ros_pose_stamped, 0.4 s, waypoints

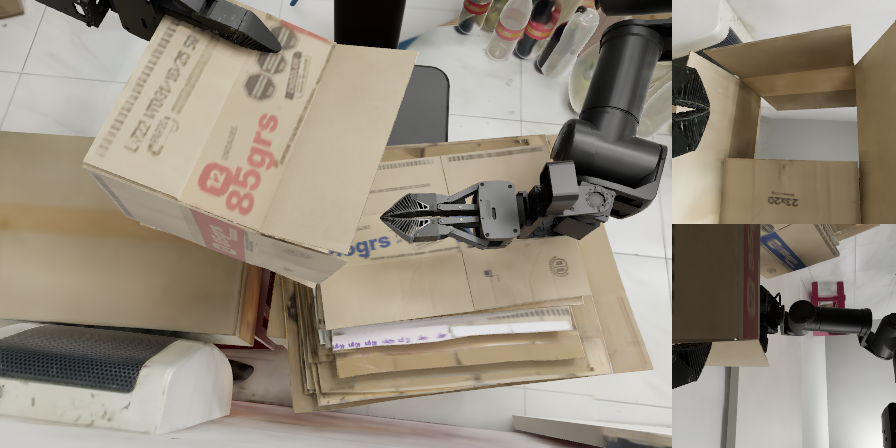R 255 -100 494, 22 95 -21, 6 20 98, 2. L 375 58 317, 11 -99 -8, -99 -11 3, 0. Camera 605 10 944, -32 -3 -95, -10 99 0
right_pose: {position: {x: 0.2550, y: -0.1004, z: 0.4939}, orientation: {x: 0.092, y: 0.771, z: 0.626, w: 0.065}}
right_gripper: {position: 0.0024}
left_pose: {position: {x: 0.3749, y: 0.0578, z: 0.3174}, orientation: {x: 0.554, y: -0.484, z: 0.499, w: 0.459}}
left_gripper: {position: 0.0000}

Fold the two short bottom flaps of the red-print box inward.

right_pose: {position: {x: 0.2550, y: -0.1003, z: 0.4939}, orientation: {x: 0.093, y: 0.771, z: 0.626, w: 0.066}}
right_gripper: {position: 0.0000}
left_pose: {position: {x: 0.4565, y: 0.0355, z: 0.3706}, orientation: {x: 0.548, y: -0.487, z: 0.505, w: 0.456}}
